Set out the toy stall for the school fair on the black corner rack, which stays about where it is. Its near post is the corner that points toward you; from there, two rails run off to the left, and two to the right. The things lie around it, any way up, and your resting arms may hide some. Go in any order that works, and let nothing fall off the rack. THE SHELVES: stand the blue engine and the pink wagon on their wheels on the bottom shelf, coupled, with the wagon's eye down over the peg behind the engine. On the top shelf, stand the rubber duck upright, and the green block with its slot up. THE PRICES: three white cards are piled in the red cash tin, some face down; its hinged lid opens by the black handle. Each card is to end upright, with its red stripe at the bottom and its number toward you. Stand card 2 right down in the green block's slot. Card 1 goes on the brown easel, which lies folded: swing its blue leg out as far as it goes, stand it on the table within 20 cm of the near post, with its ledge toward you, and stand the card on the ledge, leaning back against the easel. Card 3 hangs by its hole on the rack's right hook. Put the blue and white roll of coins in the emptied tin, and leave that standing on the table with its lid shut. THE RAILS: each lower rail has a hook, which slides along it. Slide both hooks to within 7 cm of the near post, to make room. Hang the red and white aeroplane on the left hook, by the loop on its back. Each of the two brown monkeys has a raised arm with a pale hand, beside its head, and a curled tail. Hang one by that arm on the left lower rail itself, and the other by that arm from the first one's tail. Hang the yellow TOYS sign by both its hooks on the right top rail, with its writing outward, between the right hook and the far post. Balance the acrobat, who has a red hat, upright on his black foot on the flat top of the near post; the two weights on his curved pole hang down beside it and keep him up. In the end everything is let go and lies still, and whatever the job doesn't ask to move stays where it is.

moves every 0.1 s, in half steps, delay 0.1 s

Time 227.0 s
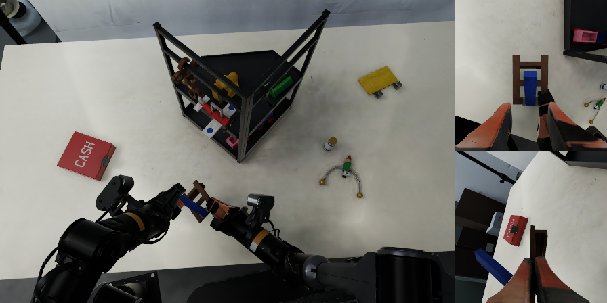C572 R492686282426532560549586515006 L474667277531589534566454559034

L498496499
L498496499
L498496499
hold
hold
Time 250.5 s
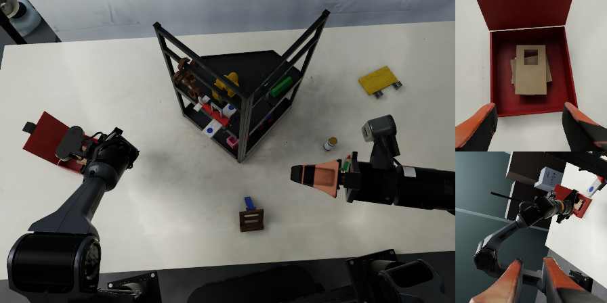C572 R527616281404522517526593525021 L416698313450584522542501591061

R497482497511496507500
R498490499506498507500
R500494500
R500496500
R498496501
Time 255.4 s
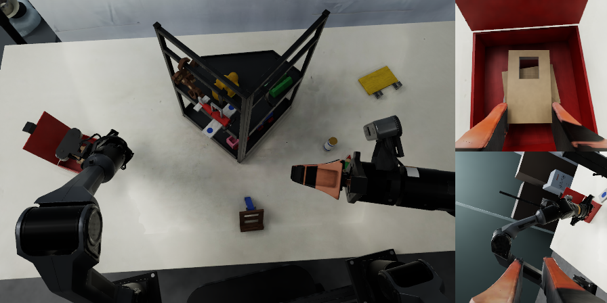C572 R527614281403518516522593530021 L409709316449583521541502591039

R500500500500500500517 L502466499
R500500500500500500525 L525452507510510493500
R500500500499500498518 L551440516523518485500
R500500500500500500509 L546456515519516486500
R500500500500500500518 L562470513520520484500
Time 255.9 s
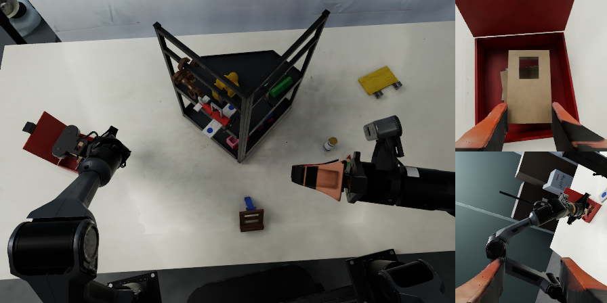C572 R527614281403518516522593529055 L413701317454584529545494589039

R500500500502500499517 L576476509521522479500
R500500500502500499509 L573478507521520481500
L579476508523522479500
L587476505523524479500
L585476504523522479500
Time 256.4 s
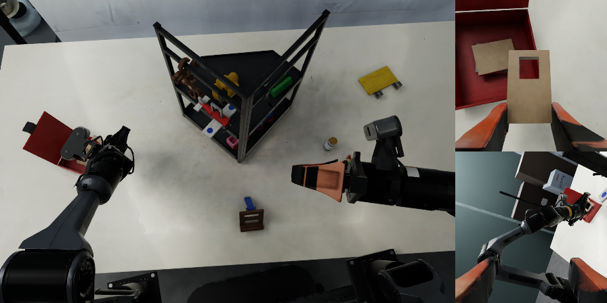C572 R527614281403518516522593530072 L426697318469585543554478582039

L589476503523522479500
L592474500522522477500
L587474499522522477500
L591472498522522477500
L593470495524524476500
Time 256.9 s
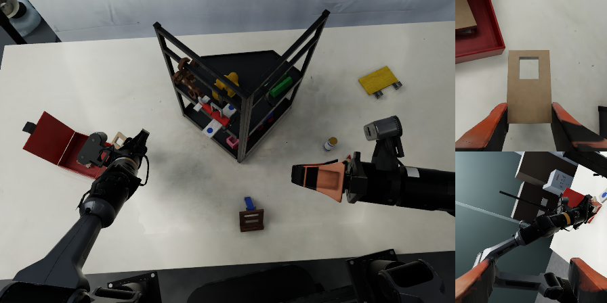C572 R527614281403518516522593530072 L442693317487581556559461570039

L591470496523522479500
L590468494522522477500
L594466493524522474500
L589466492522522475500
L591464489521522473500
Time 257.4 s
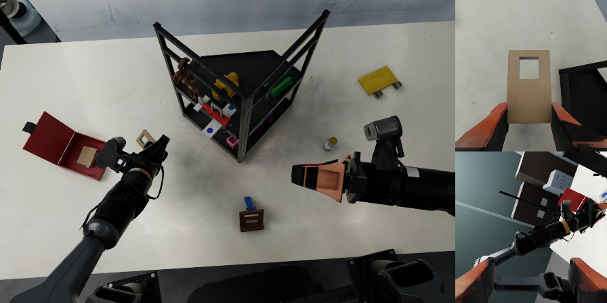C572 R527614281403518516522593530072 L459689316507574567561444556039

L590460488522524475500
L588460486522522475500
L589458482521524473500
L590456479521524471500
L584456479519522473500
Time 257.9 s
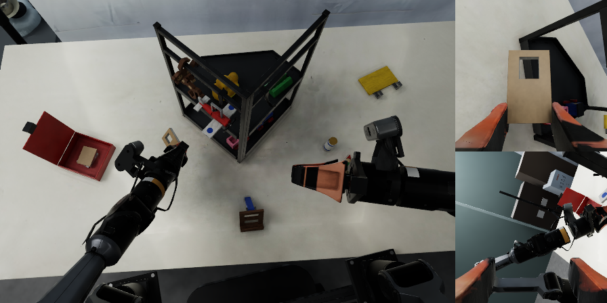C572 R527614281403518516522593530072 L475683313527564572559430540039

L583454477519522471500
L584450473521524471500
L575452473519524473500
L574448467521524473500
L573444459521526471500
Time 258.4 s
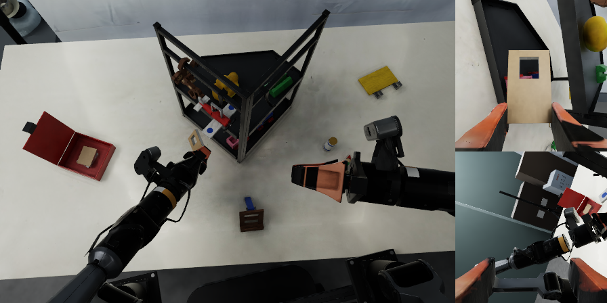C572 R527614281403518516522593530072 L490676309547551573551418525039

L566448462519524473500
L560442457521522471500
L560438451522524468500
L551442453519522473500
L546434451521522471500
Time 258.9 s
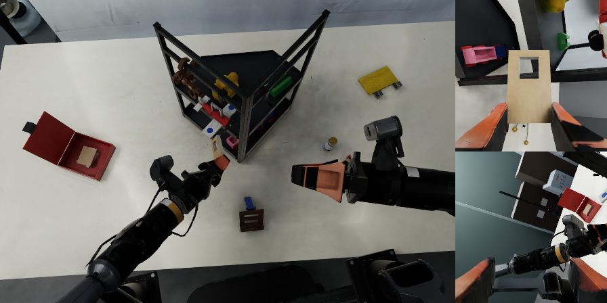C572 R527614281403518516522593530072 L501668301564534569539408509039

L543428448522522470500
L539432449521520471500
L536426447521522471500
L534420446522522468500
L529424450521520471500
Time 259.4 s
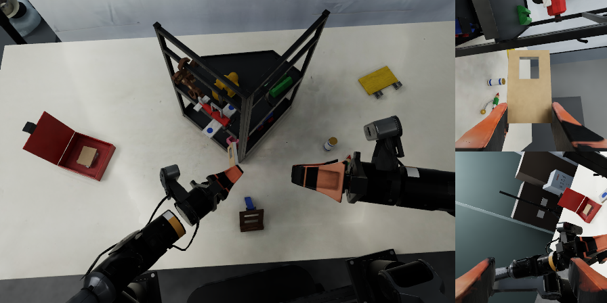C572 R527614281403518516522593530072 L508657293576515563523403495039

L528420446522520470500
L525416444522520468500
L522420448521520471500
L519414446522520470500
L515416445521520471500
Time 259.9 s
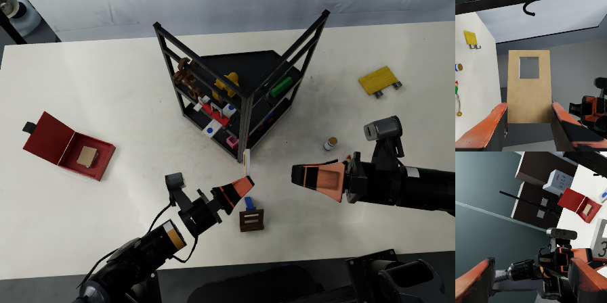C572 R527614281403518516522593530072 L513644285584495555506402482039

L515418445521520471500
L510438457514514477500
L507446462513514480500
L503448468513510481500
L501446468513510481500
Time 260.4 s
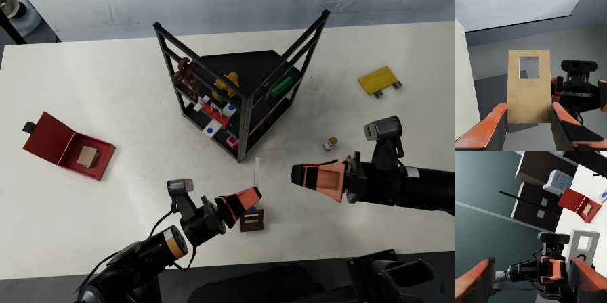C572 R527614281403518516522593530072 L516635279587481546492403475039

L503450468514510483500
L500452473512508484500
L501454475512508484500
L499456477512508484500
L499456477512508486500
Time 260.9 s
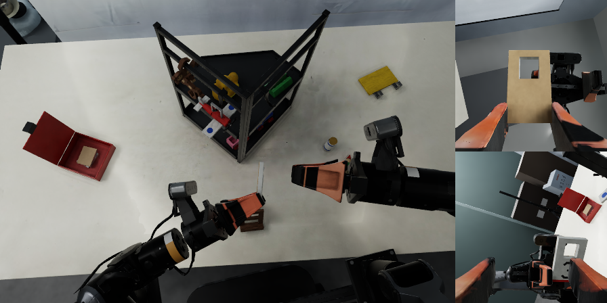C572 R527614281403518516522593530072 L517630275587475542486405472039

L499458477511506486500
L501464481509506489500
L499468484507504489500
L496470487508504491500
L496474487508504491500
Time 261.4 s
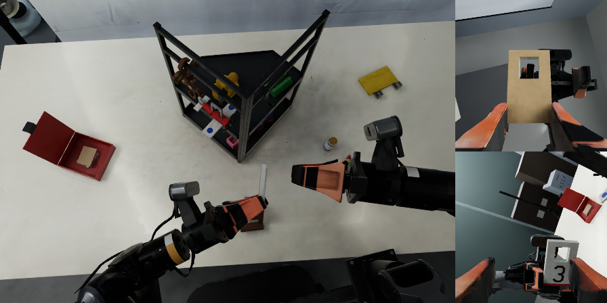C572 R527614281403518516522593530072 L518628274587472540483406471039

L495474489508502491500
L494474487508504491500
L495480491507502494500
L496486495
L499494498
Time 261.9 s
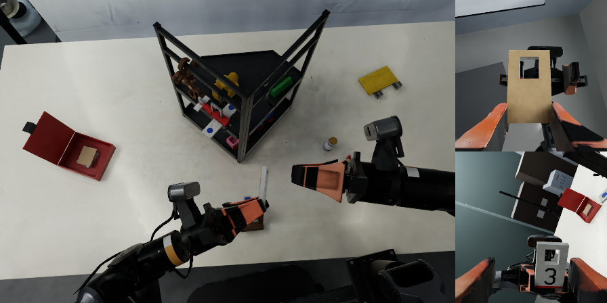C572 R527614281403518516522593530072 L517625272587468537479407469039

hold
hold
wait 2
R491512498
R481524499
R473534502
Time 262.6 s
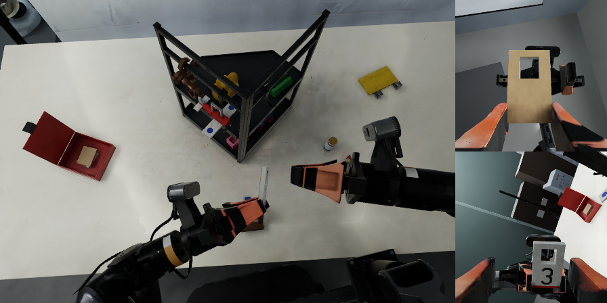C572 R526616280403519515523592531072 L517625272587467537479408468039

R472534504
R481522506
R478518509
R476514509
R474514510
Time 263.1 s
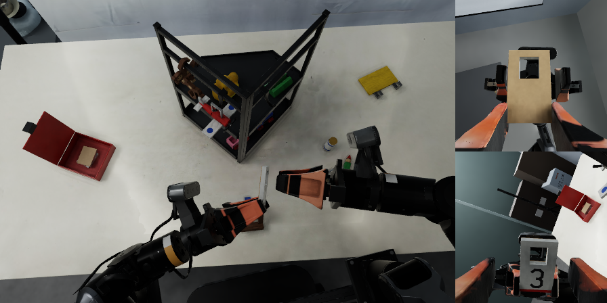C572 R521620280403518515522592532072 L517625272587467537479408468039

R480512510
R483510511
R482510510
R480510510
R480508510
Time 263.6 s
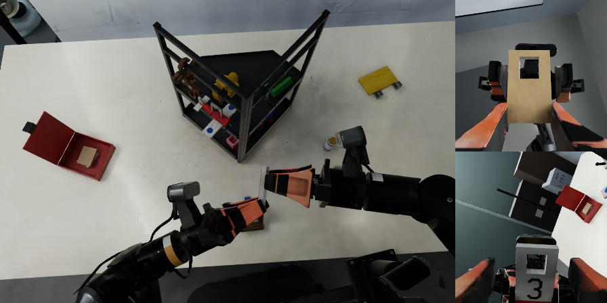C572 R518622280403518515522592532072 L517625272587467537479408468039

R486506508
R490504507
R494502508
R496502507
R495502506
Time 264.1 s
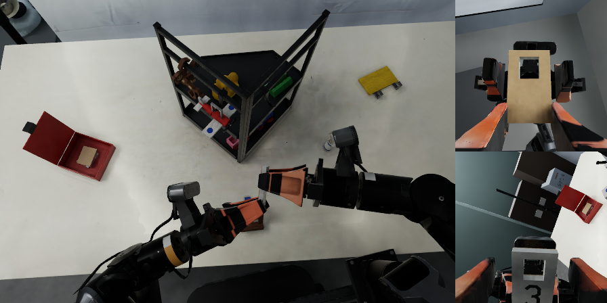C572 R516622281403519516523592532072 L517625272587467537479408468039

R497500505
R497500505
R499500504
hold
hold
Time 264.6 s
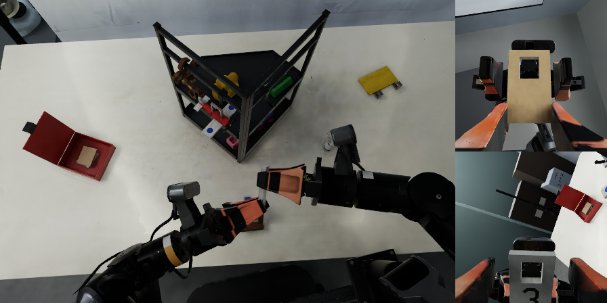C572 R516623281403518516523593530072 L517625272587467537479408468039

hold
hold
R500498500500502500461
R500498500500502500461
R500500500500502500475
R499500498498500501494
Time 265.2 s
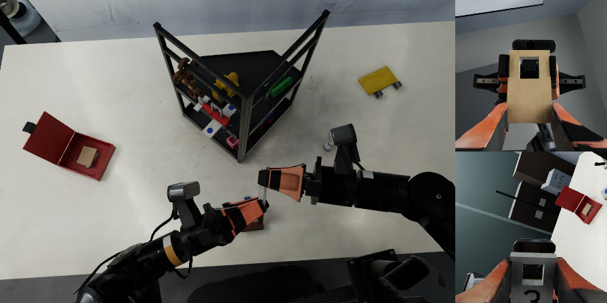C572 R516623282403518516523593530040 L517625272587467537479407468039

R499500498498500501494
R499500498498500501494
R499500498498500501504
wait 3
L499500498500500500517
L499500498500500500517
L500500500500500500511
hold
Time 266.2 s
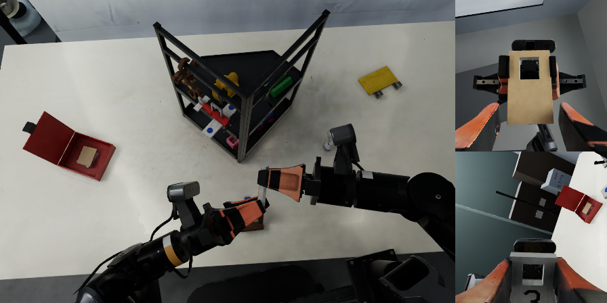C572 R516623282403518516522593529040 L517625272587467537479408468056

hold
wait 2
L488504495
L479508492
L473512487
L475518485
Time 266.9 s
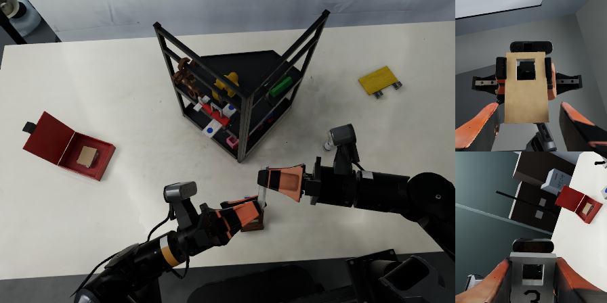C572 R516623282403518516522593530040 L515624272586467537479408467056

L477518486
L480516487
L482516489
L484516488
L484516490
